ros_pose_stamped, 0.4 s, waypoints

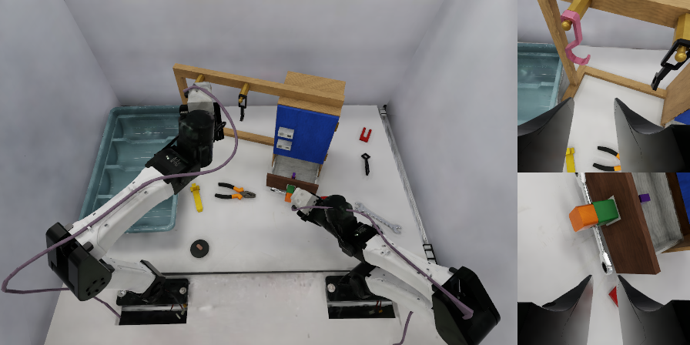R 248 -174 86, 74 44 -51, 67 -52 52, 25. L 381 135 341, 98 6 -20, 6 -100 1, 44. Camera -167 10 942, 53 -2 -85, -2 -100 1
right_pose: {position: {x: 0.2478, y: -0.1737, z: 0.0862}, orientation: {x: 0.720, y: 0.487, z: 0.494, w: 0.030}}
right_gripper: {position: 0.0253}
left_pose: {position: {x: 0.3805, y: 0.1347, z: 0.3409}, orientation: {x: -0.774, y: -0.027, z: -0.632, w: 0.015}}
left_gripper: {position: 0.0440}

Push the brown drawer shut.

right_pose: {position: {x: 0.2601, y: -0.1735, z: 0.0931}, orientation: {x: 0.680, y: 0.491, z: 0.507, w: 0.198}}
right_gripper: {position: 0.0187}
left_pose: {position: {x: 0.3754, y: 0.1334, z: 0.3588}, orientation: {x: -0.767, y: -0.014, z: -0.641, w: 0.004}}
left_gripper: {position: 0.0446}
